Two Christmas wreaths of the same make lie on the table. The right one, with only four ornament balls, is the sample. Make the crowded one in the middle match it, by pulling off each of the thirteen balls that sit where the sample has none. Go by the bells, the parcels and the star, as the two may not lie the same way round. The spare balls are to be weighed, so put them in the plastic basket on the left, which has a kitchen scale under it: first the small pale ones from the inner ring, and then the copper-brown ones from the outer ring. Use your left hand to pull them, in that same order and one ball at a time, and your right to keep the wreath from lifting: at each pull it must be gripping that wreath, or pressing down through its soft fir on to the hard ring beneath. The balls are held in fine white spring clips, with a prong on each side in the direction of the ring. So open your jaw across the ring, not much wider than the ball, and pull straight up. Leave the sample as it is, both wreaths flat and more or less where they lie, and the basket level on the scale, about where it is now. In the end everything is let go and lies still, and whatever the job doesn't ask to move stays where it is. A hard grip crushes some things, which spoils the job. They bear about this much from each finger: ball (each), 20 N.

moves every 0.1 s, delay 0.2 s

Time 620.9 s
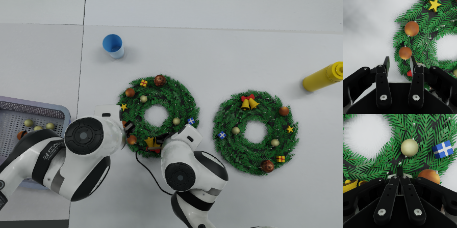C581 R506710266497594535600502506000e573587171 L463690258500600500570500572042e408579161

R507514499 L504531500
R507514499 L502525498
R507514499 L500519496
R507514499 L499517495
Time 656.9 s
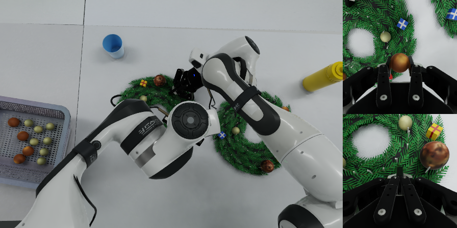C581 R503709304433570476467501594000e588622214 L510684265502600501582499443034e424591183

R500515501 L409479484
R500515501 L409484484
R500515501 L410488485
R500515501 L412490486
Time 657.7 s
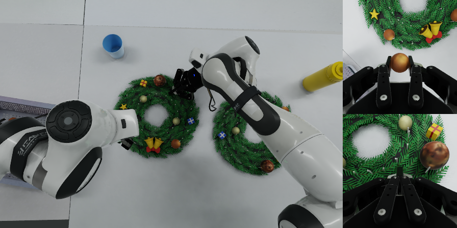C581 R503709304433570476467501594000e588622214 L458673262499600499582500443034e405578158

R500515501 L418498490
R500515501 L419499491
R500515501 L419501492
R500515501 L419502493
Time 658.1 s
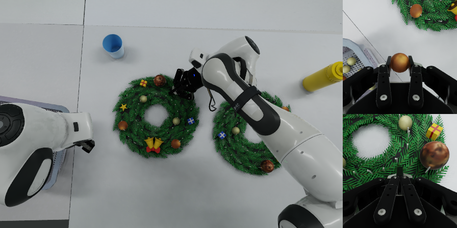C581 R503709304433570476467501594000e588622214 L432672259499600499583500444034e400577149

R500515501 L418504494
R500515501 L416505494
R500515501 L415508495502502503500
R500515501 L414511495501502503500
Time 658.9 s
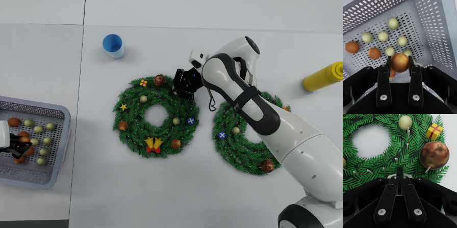C581 R503709304433570476467501594000e588622214 L383679255504600500583497444034e393577141

R500515501 L443543503499502504500
R500515501 L457547505498502505500
R500515501 L474543507497502505500
R500515501 L485537508497502504500
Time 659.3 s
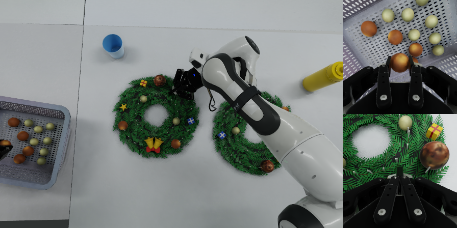C581 R503709304433570476467501594000e588622214 L364688253504600502583498444034e391577144

R500515501 L489528508498502504500
R500515501 L491521507499502503500
R500515501 L492513507499501503510
R500515501 L492507506499501502510
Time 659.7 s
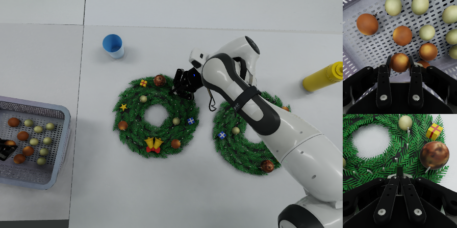C581 R503709304433570476467501594000e588622214 L361699253502600501583499444034e391577152

R500515501 L493503507499501502510
R500515501 L493501507
R500515501 L493501507
R500515501 L493501507
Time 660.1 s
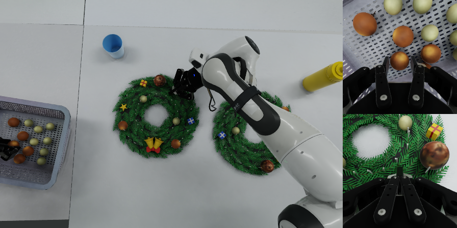C581 R503709304433570476467501594000e588622214 L361702253502600500583499444043e391578154

R500515501 L493501507
R500515501 L493501507
R500515501 L494500507
R500515501 L495500506
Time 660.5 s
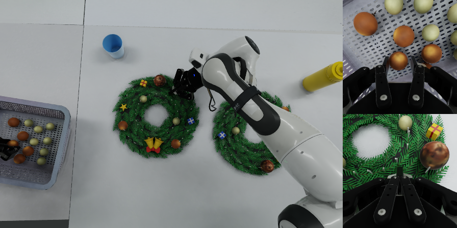C581 R503709304433570476467501594000e588622214 L361702253501600500583499444044e391578154

R500515501 L497499504
R500515501 L498499502
R500515501
R500515501 L500499498
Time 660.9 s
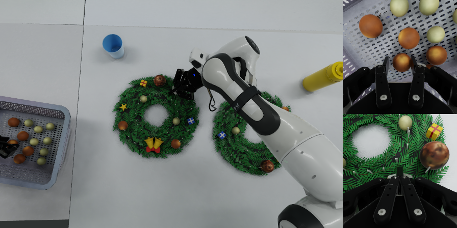C581 R503709304433570476467501594000e588622214 L359702255500600500582500443044e391578156

R500515501 L501499497
R500515501 L501499497
R500515501 L502499497
R500515501 L502499497
R500515501 L502499497
R500515501 L501499497
R500515501 L501499498
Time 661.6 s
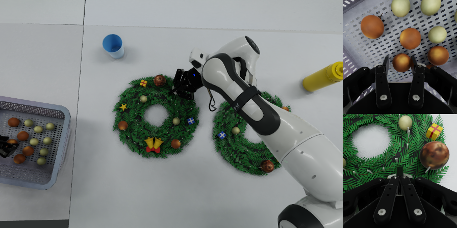C581 R503709304433570476467501594000e588622214 L359702255500600500582500443044e391578157

R500515501 L501498498
R500515501 L501498499
R500515501 L501487499
R500515501 L501476499
R500515501 L510457500501501500500
R500515501 L518441501501502500500
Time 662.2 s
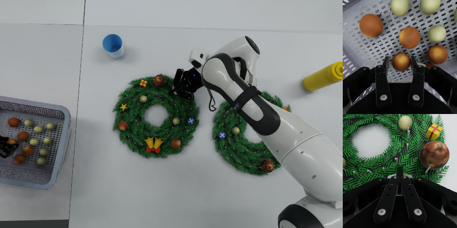C581 R503709304433570476467501594000e588622214 L359702255500600499582500443044e391578156

R500515501 L541439501502504500500
R500515501 L560443501502505500500
R500515501 L576456500502506500500
R500515501 L583467500501507500500
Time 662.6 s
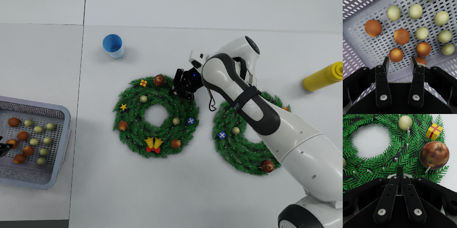C581 R503709304433570476467501594000e588622214 L365687255500600499581499441044e391577148

R500515501 L586477500501507500500
R500515501 L587484500500507500500
R500515501 L588489501500506499500
R500515501 L590491501500506498500
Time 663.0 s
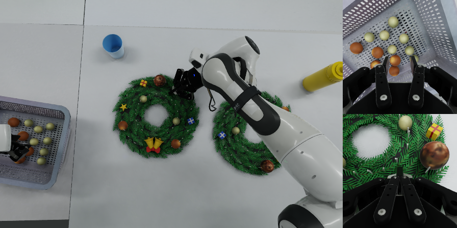C581 R503709304433570476467501594000e588622214 L389676255498600500577501436044e393577140

R500515501 L591493502500505497500
R500515501 L592495502500505496500
R500515501 L593498503499505496500
R500515501 L594502505498506496500
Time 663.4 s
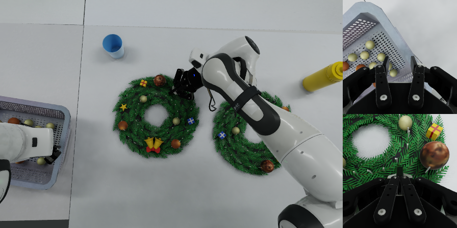C581 R503709304433570476467501594000e588622214 L414673254496600501573504431044e395577139

R500515501 L595507507497506496500
R500515501 L596510508497506497500
R500515501 L597514509496506497500
R500515501 L599516509496506496500
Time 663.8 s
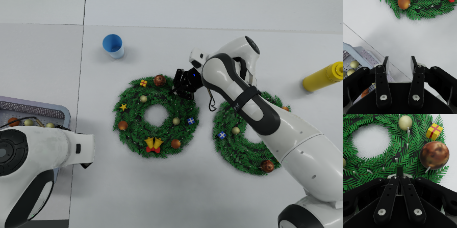C581 R503709304433570476467501594000e588622214 L439672253497600503568505427044e398577143

R500515501 L599519509496505496500
R500515501 L599521510497505496500
R500515501 L598526510497505496500
R500515501 L598530511498506496500
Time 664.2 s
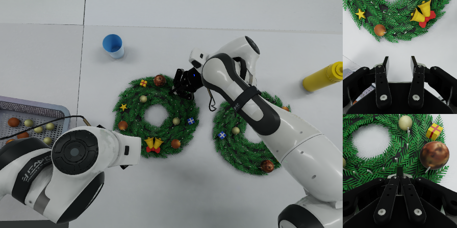C581 R503709304433570476467501594000e588622214 L465674253496600502564504423044e404578153

R500515501 L593538512498506497500
R500515501 L590544513499506498500
R500515501 L574553512499506498500
R500515501 L561559512498505498500
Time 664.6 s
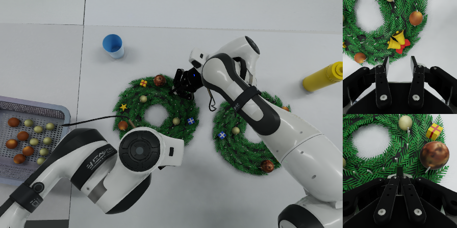C581 R503709304433570476467501594000e588622214 L490681252498600501559502420044e413581166

R500515501 L540557510498504497500
R500515501 L525552510499502497500
R500515501 L515541508499501497500
R500515501 L511533506
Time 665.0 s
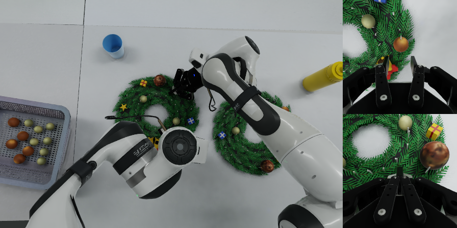C581 R503709304433570476467501594000e588622214 L505696253497600500555502417044e422588178

R500515501 L509526505
R500515501 L508524505
R500515501 L507519504
R500515501 L506515503
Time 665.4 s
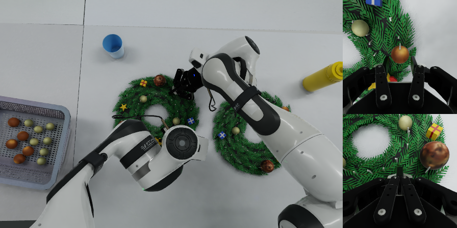C581 R503709304433570476467501594000e588622214 L506704254498600499555501416044e425591182

R500515501 L506512503
R500515501 L506510503
R500515501 L506509503
R500515501 L506509503
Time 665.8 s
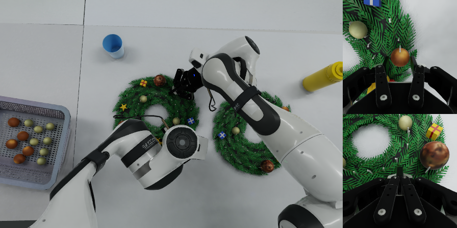C581 R503709304433570476467501594000e588622214 L506706254498600499555501416044e425591183

R500515501 L505509502
R500515501 L503508501
R500515501 L501505500
R500515501
